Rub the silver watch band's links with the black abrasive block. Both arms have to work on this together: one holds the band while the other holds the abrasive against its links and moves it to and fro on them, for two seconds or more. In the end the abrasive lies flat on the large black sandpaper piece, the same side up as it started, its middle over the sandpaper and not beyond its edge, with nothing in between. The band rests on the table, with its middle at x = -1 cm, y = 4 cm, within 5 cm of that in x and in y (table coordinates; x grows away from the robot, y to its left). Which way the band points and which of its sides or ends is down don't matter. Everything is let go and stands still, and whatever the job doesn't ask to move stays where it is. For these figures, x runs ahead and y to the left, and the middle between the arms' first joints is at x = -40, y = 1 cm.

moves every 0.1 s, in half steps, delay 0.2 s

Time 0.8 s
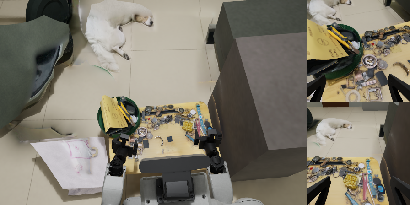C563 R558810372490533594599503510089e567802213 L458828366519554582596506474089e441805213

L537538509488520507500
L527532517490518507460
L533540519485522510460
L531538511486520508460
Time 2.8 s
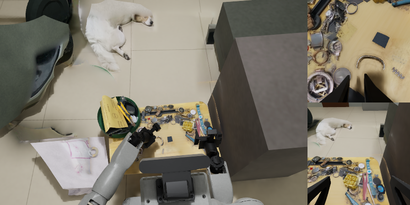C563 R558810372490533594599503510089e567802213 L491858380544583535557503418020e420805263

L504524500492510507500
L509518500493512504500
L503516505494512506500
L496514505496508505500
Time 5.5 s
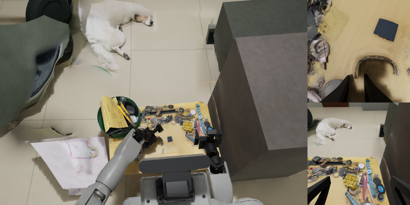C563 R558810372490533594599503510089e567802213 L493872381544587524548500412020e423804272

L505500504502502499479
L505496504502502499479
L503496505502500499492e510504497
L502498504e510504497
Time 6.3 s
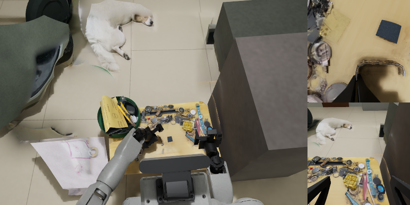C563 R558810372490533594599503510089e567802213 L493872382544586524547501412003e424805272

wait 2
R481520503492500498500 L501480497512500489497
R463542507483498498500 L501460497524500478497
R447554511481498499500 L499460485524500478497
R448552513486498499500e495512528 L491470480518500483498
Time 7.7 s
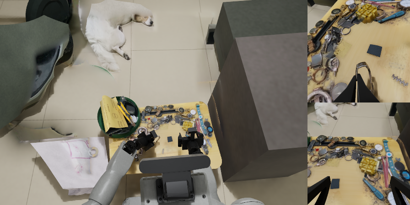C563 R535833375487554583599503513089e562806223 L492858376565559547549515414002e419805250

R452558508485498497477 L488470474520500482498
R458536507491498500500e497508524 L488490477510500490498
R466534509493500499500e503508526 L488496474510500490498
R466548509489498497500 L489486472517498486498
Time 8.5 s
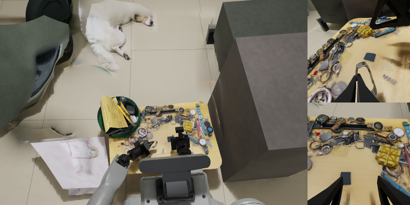C563 R522851378489566574599501514051e559809233 L490852366574534558553525419002e416803236

R473548505490500499500e511508533 L488490482516500487498
R476540506493496499500 L487498480511500492498
R490528507494500497500 L489500483506498494498
R493524504494500497500 L492496489510498493498
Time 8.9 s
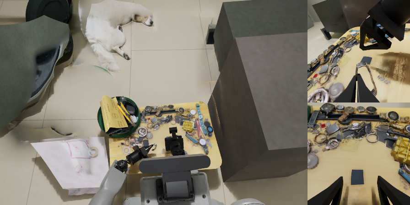C563 R517859378490571570599501514051e557810238 L488851361577522560554528421002e416802231

R492520502493500499500e511504519 L492494493510500490498
R494518501493500499500e518504520 L493498495509500491498
R499516503495498498500 L492498498508498493498
R505516504495500498500 L494496497508498493498
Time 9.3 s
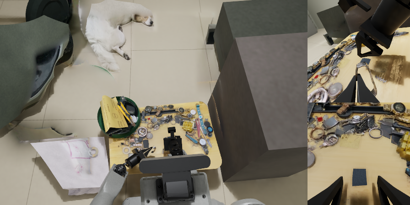C563 R514863378489574567599501514051e557810241 L487851359578515561556530422002e416802229

R500518500495500498500 L498496496508500493498
R497518499495500498500e513502516 L496498497508500493498
R498510501e514502513 L496496500504500495498
L497496504
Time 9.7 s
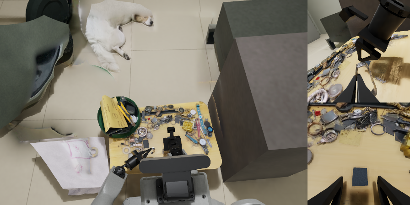C563 R515866379491576564599500513051e559811243 L487851358578508562557532424002e416802228

R506500503 L497496504
L497496504
L498496505
L497496504
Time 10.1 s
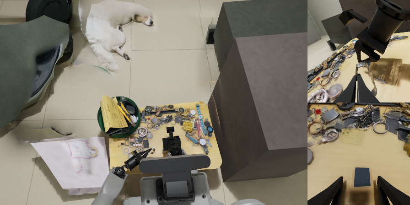C563 R514866379490576564599500514051e560811245 L486851358578507562558531424002e417802228

L499496503
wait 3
R503514505
R503524510
R503526510
R503518510
R501508506e519502515
R500508504e521502514
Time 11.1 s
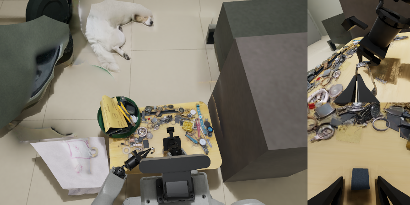C563 R515871380491577564599500514051e561811246 L486851358578507562558531424002e417802228

R503510505
R505516504
R498512501
R498508501
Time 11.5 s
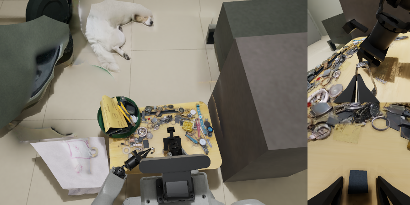C563 R516873381492576564599499514051e563812248 L486851358578507562558531424002e417802228

R496506502
R497506499499498503460
R497504499498498501460e510500506
R502504499499500498463
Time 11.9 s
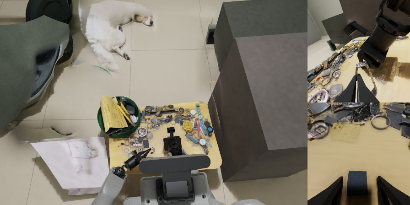C563 R515874381490576564599501515038e563812249 L486851358578507562558531424002e417802228

R507504501499502498473
R504504498500502500473
R504504498500502500473
R502502499
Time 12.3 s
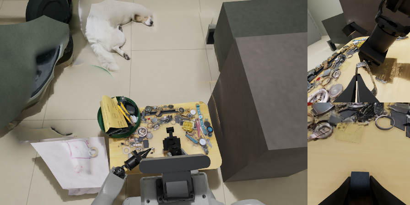C563 R515874381490576564599500515028e565812249 L486851358578507562558531424002e417802228

R502502499
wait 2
R499484498500488509490
R496466497503476519490
R497450490505470522490
R500438488508472519490
R486434478507472521490
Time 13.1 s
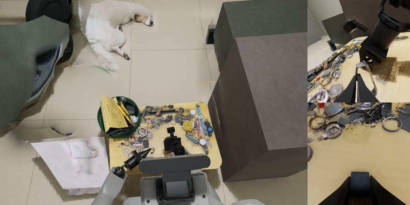C563 R515870380475574562596510526028e573811249 L486851358578507562558531424002e417802228

R478438471508470523490
R471444463506470524490
R474450460505470522490
R475454459507470521490
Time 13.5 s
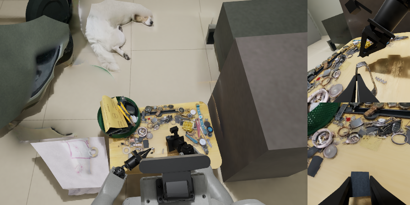C563 R510857375449564557584525548028e588809248 L486851358578507562558531424002e417802228

R472456456507470521490
R467462452505472522490
R466466455504474520490
R476478468502482512490
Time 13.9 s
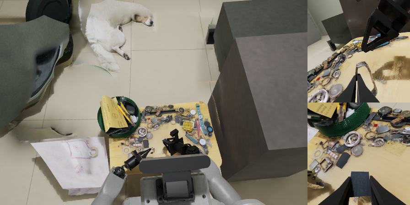C563 R506851368432554549571533562028e597806248 L486851358578507562558531424002e417802228

R478480473504484511490
R478480476504486511489
R478484473501486511500
R481486478502488508500
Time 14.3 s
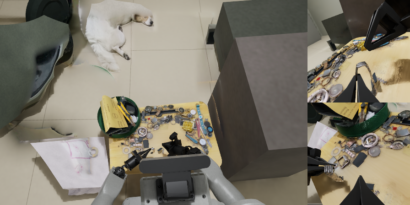C563 R502848362422547541560538570000e601805248 L486851358578507562558531424002e417802228

R500500500500500500500
R500500500500500500500
R495496496
R491492491
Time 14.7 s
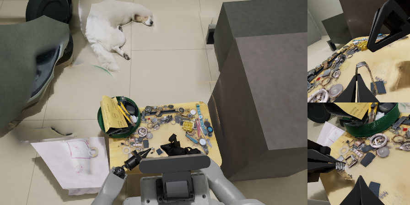C563 R502848361421546540559538572000e603804249 L486851358578507562558531424002e417802228

R493494495
R493492495
R494494497
R496496497
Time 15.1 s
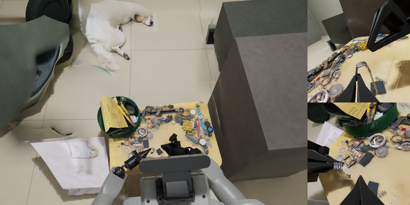C563 R501848360420546539557539572000e603804249 L486851358578507562558531424002e417802228

hold
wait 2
R495508498500506488540 L486500499
R492520498500512475540 L471500497
R484528495500514470538 L460500497
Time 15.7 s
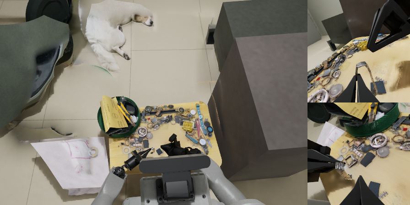C563 R501848360422548540559537572009e601805248 L486850358578507562558531424002e416802228

R476534490499514473518 L454502495
R480540493499516473506 L455504493
R485538494498514476500 L459506492
R488522495499508485500 L474504494
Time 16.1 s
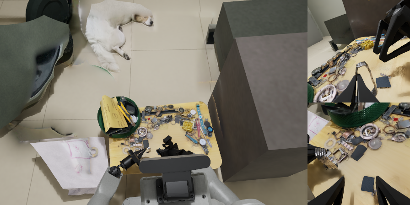C563 R499855360439563548573522564047e596806246 L478849358578506562558531425002e413801228

R494522497500508487500 L484504495
R497524499500508484500 L489502497
R499526498499508485500 L491502496
R491518496499506489500 L491500496
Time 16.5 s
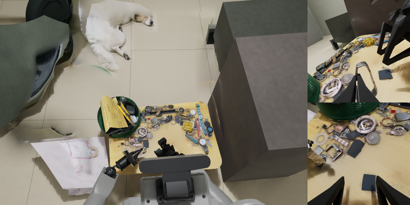C563 R497860359451570552580513559047e589808245 L474850357578506562558531425002e410799227

R495512498501504493500 L492502498
R497514499500506487500 L495502498
R500520500498510480500
R497518499498512480500
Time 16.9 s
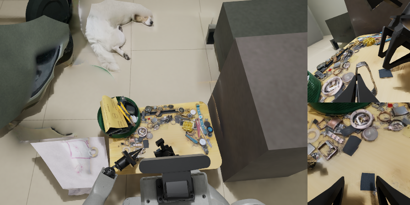C563 R497862359457573553582508556047e585809244 L473850357578506562558531425002e410799227

R489508497500506491500e483504502
R492502498e501500506
R504504500
R514504508
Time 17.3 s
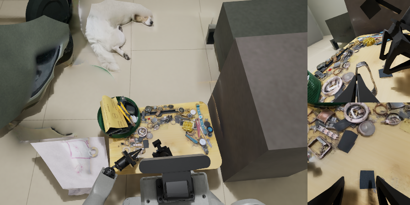C563 R494864357464576554585503553047e580810243 L473850357578506562558531425002e410799227

R507502505
R504502503
hold
hold
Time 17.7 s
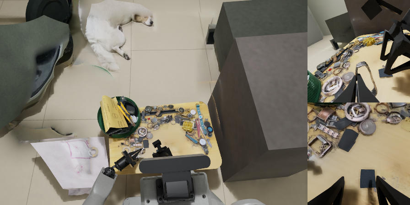C563 R496864358465576555585501552047e581810244 L473850357578506562558531425002e410799227

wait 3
R501516506
R501528511
R504532511
R500524509
R499514507
R499512503
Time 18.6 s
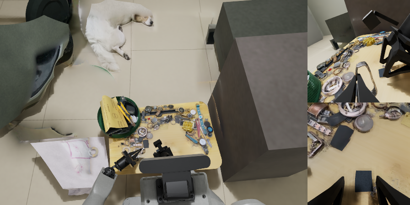C563 R497870360466576555586500552047e581810246 L473850357578506562558531425002e410799227

R498512501e507500512
R497514499e508500514
R498514501
R504512503
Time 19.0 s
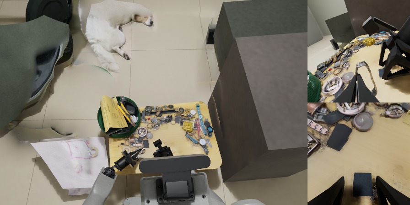C563 R496872360465576555585501552047e581810247 L473850357578506562558531425002e410799227

R503510501
R500506500
R499506498
R499504498
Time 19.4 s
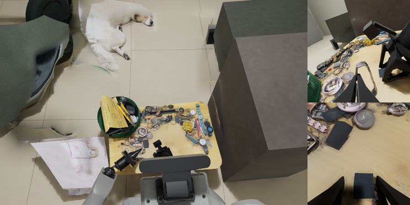C563 R496874361466576555585501552047e582810248 L473850357578506562558531425002e410799227

R501504497
R501504497
R501504497
R501504497
R501504497
R499504498
hold
hold
R502504499
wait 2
R502504499499500498460
R502504499499500498460
R508502502500500496467
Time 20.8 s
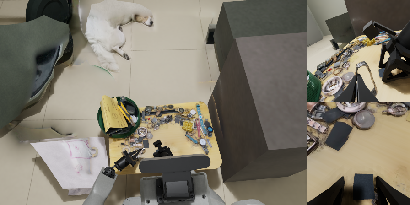C563 R495874360464576554585503553034e582810248 L473850357578506562558531425002e410799227

R509502504501500497473
R509502504501500497473
R508502502501500497473
R505502502
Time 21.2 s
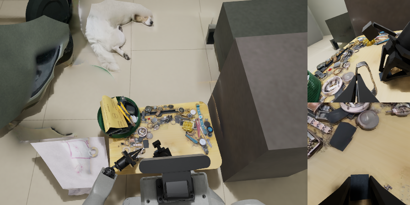C563 R495874361465576555585502553028e582810249 L473850357578506562558531424002e410799227

R504502500
hold
hold
hold
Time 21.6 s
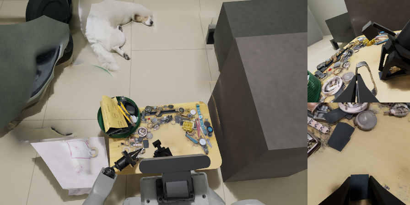C563 R496874361465576555585501553028e583810249 L473850357578506562558531424002e410799227

R502490499500498504490
R500480500499494510490
R499460498500486521490
R492444498501482531490
R488432500503480535490
R491432500504480532490
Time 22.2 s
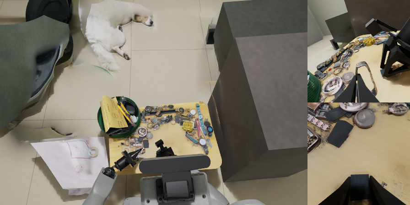C563 R498870360454573551580510559028e589809250 L473850357578506562558531424002e410799227

R488432495502478533490 L513500500
R488430495503480535490 L526500502
R489430497503480535490 L538500502
R488438495503482530490 L540498503
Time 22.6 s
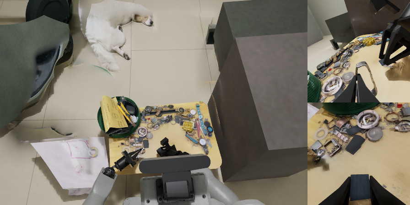C563 R498860359434561543568526569028e600806252 L473850357578507562558532425002e410799227

R487452493503486521490 L535498501
R485456494503490519490 L525496504
R481456490502490520490 L521498505
R480458488502490520490 L521496505
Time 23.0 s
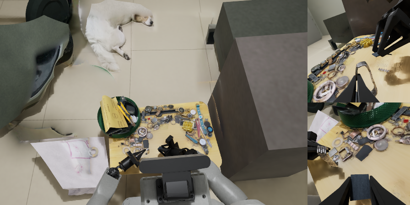C563 R499853359423551537558533574028e606803254 L480851357578507562558531424002e413801227

R482462492502490517490 L519496506
R485466492501492515490 L520496503
R485472494502494512490 L514498501
R483474493501492515490 L514498501
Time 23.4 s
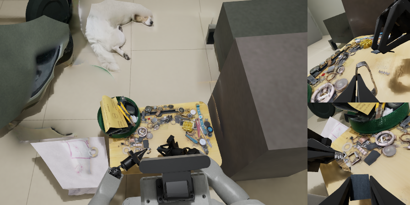C563 R498849358417545533551538577028e607803255 L482851358578507562558531424002e414801227

R479474486501490518490 L517498502
R481478490502490517490 L520498503
R485482492501494511490 L514498501
R485484494499496507490 L508498502
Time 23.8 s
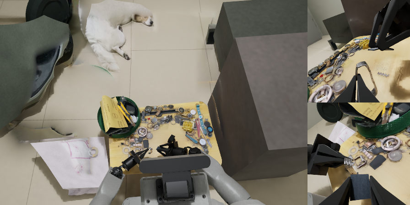C563 R497847357412538529544541580028e608802255 L484851358578507562558531424002e416802228

R484482495501498506490 L504498503
R484482495501498506490
R483482493501498506490
R488488495
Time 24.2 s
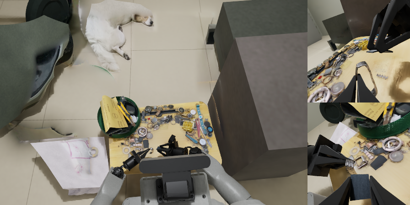C563 R497847357412537529544542580028e608802256 L484851358578507562558531425002e416802228

R492490498
R493492499
R496496500
hold
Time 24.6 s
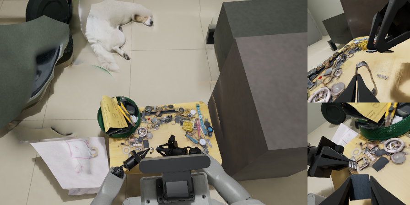C563 R496846356411536528543542580028e608802256 L485851358578507562558531425002e416802228

hold
hold
R479494503
R456488503
R453494505
